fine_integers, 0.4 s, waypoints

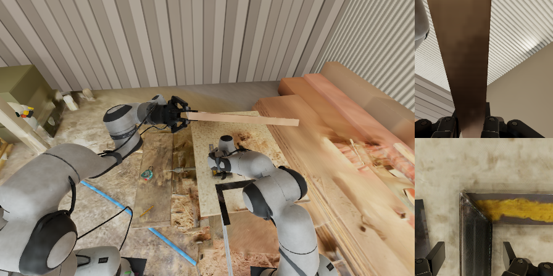R 585 -134 51, -8 -1 -100, 99 14 -8, 68. L 402 21 729, -32 -90 29, 64 2 77, 25. Camera -49 -44 1112, 68 2 -74, 6 -100 2
58513,-13361,5099,-20182,-23356,836,6809,40203,2074,72928,13069,1923,-8331,2512

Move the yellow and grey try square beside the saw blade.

58603,-13145,3926,-20404,-23215,457,2777,41152,2825,75658,12559,1797,-8244,8
